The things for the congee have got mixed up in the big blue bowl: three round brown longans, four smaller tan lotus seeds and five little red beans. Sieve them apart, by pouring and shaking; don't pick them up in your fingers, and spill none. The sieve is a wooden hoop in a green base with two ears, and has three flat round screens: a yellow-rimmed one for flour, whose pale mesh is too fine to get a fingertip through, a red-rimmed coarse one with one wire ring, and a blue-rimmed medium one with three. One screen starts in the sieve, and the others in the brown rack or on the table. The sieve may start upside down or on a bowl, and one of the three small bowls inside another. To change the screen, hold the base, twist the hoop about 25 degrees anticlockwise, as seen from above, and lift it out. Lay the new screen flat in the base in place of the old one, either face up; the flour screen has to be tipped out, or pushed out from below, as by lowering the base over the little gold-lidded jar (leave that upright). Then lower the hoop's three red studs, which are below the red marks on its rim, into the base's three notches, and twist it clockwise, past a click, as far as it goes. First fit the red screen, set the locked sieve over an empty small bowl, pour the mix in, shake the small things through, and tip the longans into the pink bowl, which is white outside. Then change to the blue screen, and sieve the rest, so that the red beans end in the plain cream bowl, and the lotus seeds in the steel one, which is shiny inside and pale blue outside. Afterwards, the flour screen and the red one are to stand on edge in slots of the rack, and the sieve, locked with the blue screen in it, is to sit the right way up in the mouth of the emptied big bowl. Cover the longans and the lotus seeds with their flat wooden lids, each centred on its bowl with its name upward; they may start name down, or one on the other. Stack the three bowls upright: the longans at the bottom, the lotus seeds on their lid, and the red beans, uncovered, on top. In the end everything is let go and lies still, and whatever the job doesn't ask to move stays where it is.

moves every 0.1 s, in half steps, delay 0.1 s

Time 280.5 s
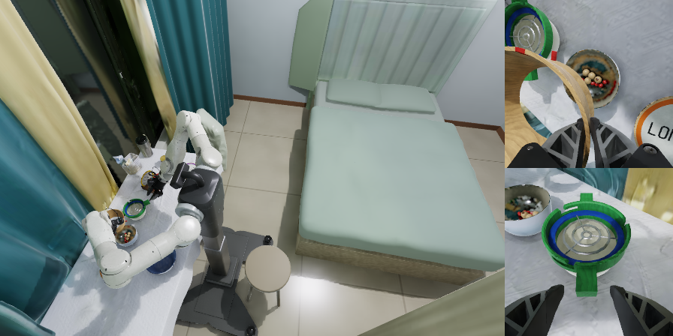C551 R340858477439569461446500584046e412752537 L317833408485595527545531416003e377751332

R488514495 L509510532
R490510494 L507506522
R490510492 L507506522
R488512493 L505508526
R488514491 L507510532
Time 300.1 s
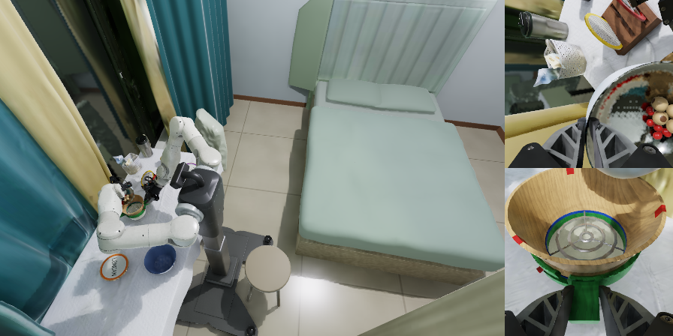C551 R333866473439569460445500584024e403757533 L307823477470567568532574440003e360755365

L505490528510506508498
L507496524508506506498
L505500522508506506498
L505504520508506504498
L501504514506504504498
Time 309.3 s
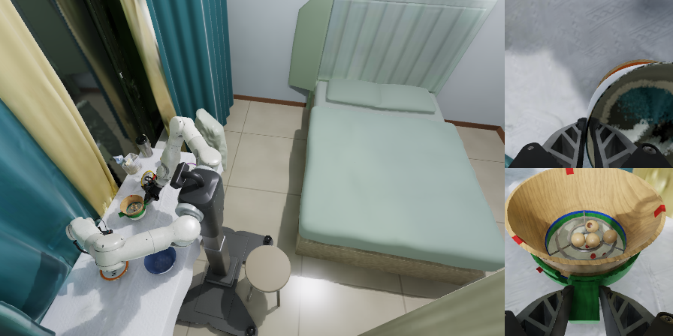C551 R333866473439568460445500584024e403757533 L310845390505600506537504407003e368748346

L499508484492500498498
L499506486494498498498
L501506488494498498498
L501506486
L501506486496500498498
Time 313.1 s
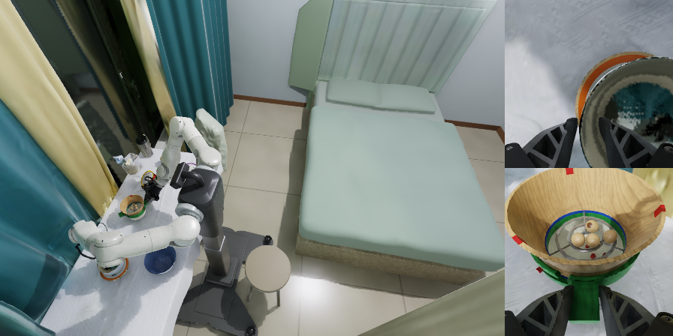C551 R333866473439568460445500584024e403757533 L310854386508600499537496407022e365751351

L504504500
L504504500
L504502500
R500486500
R500472500 L502504500
R490476492 L502486500
R479490487 L500468500
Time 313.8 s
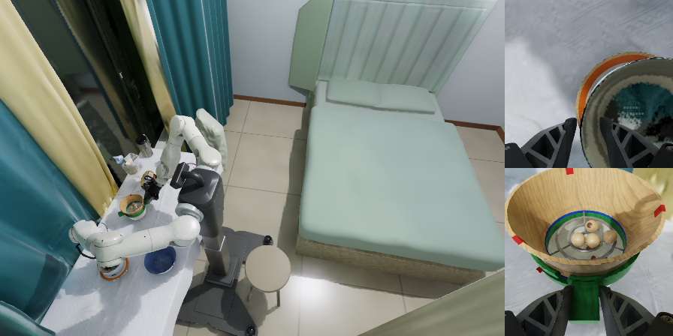C551 R333863473439569460446500584024e404755533 L310854386508600498537495407023e366751351

R512498509 L498458500
R552498536 L498458502
R504500504 L498458502
R434498453 L498458502
R477492481 L500476502
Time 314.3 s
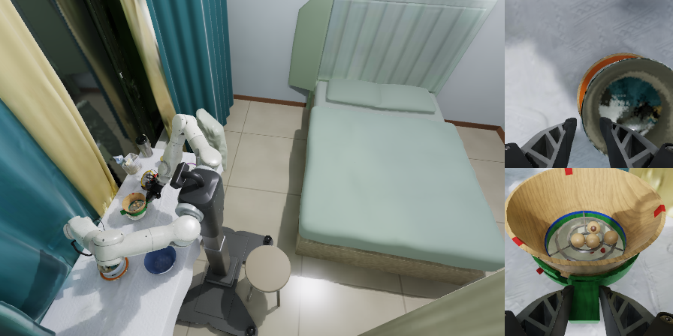C551 R334863473439569461446501584024e407754534 L309844386508600498537495407023e367747350

R560498539 L500492502
R537480528513502481490e535468516
R471450479524502465490e474440461
R450420464528498463490
R469422481528498463490
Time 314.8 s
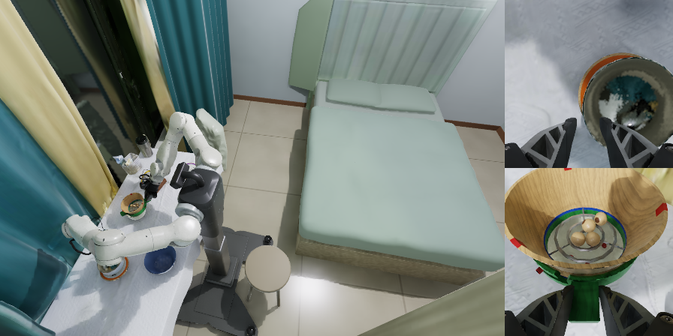C551 R335858474453583470446501584024e405748531 L309841386507600498537495407023e368745350

R487450483517498481490
R497476476
R489498515
R460498550
R490498510
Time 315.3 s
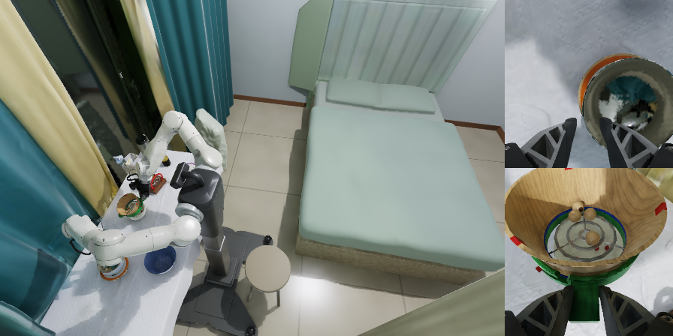C551 R331850472465591477445499583024e400740523 L309841386508600498537495407023e368745350

R541500442
R524500463
R474496535
R474522543489502521490e526540547
R506550506476502537490e535568564
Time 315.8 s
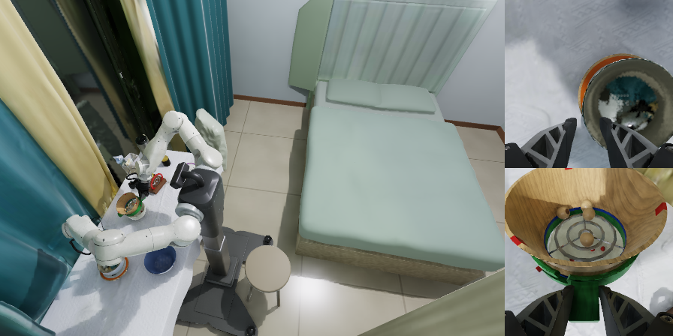C551 R330850473461589477445498583024e401742524 L309842386508600498537495407023e368746350

R538574490468500536490
R528570501468500538490
R518546507483502521490
R516526507
hold
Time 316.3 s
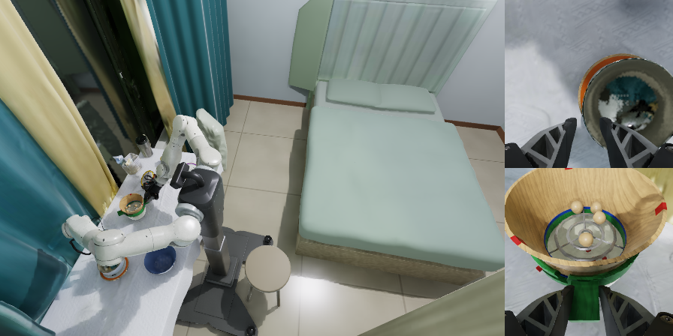C551 R334863473439569461446500584024e407757535 L309842386508600498537495407023e368746350

hold
hold
hold
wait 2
L500502498e502502496
L500504492506496500500e505508484
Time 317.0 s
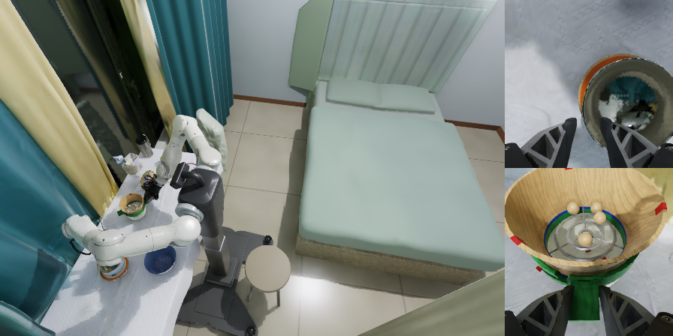C551 R334862473438568461446499584024e407757535 L309842386508600498537495407023e368746349

L499506482510492502500e512514465
L499506472514488503500e520522449
L498508466516486505500e527528437
L498508456518482507500e537536428
L498506446520478509500e548540422
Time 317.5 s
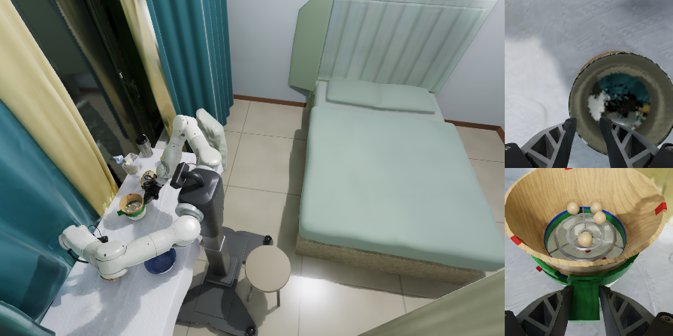C551 R334862473438568461446499584024e407757535 L309843379505599510546507411023e373751338

L497504434523474511500e560544419
L499502424523472515500e572548419
L500498412519470517500e583548424
L504494402517468517500e591548432
L507490392515466519500e599548441
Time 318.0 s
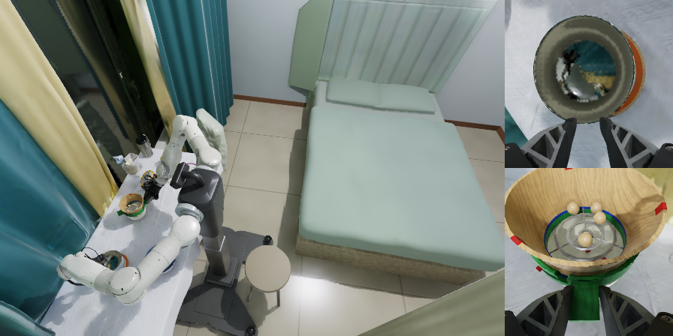C551 R334862473438568461446499584024e407757535 L309843359488595527563528428023e391763318

L515488381511464520500e606544449
L522486377507464520500e608540461
L528484377503464520500e605534473
L534484378501466518500e601528483
L537482392499470518500e590526492
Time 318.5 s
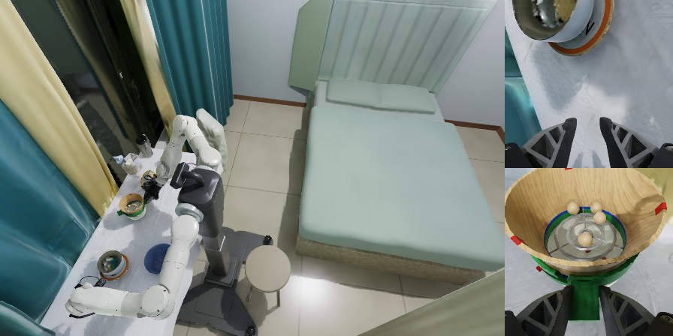C551 R334862473438568461446499584024e407757535 L314840327463589525576545453023e417773307

L538484402497474514500e580520498
L534484420496480510500e562514501
L527488441498484508500e546508502
L517492467498490506500e528504503
L505496488e510502502
